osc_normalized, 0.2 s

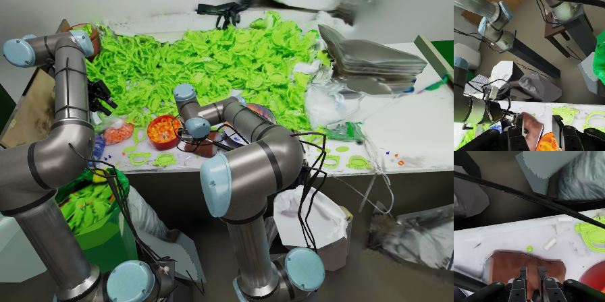R 556 80 98, 0 0 -100, 18 98 0, 17. L 571 364 331, -36 -65 -67, -12 74 -66, 40. Camera -99 -35 1037, 54 -2 -84, -7 -100 -2

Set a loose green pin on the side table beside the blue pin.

[-0.046, 0.009, -0.053, 0.000, 0.001, -0.071, 0.61, 0.000, 0.000, 0.000, 0.000, 0.000, 0.000, 0.10]
